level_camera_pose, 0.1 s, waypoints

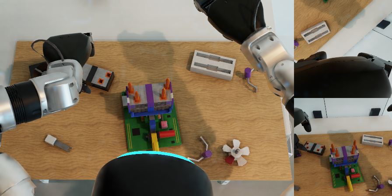R 124 607 415, -21 89 41, -74 -42 52, 55, tips -32 50 137, -33 114 128, -56 40 57. L -124 693 349, 19 98 1, 1 -1 100, 70, tips 9 43 133, 9 124 137, 43 42 57. Camera 859, -1 92 38, 100 1 0
R531652354479589541426458552055t500500500i500500500m500500500 L469673337519598501501499600070t500500500i500500500m500500500

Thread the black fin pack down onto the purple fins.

R531652354479589541426458552061t500501500i500499500 L462681345500600503509497600077i500499500
